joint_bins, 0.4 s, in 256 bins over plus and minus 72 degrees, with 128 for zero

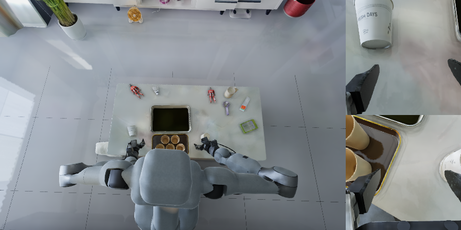R joints -37 5 -56 123 72 -9 14, 257 -223 141, 35 35 -87, 48 -87 -15, 82. L joints 72 -26 37 -115 -69 -25 -49, 247 273 77, 64 5 -77, 23 -96 13, 81. Camera 54 -11 1494, 29 1 -96, 8 -100 1

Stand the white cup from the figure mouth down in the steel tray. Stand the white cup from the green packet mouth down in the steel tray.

130 119 129 104 101 153 84 206 129 124 127 136 143 123 114 207
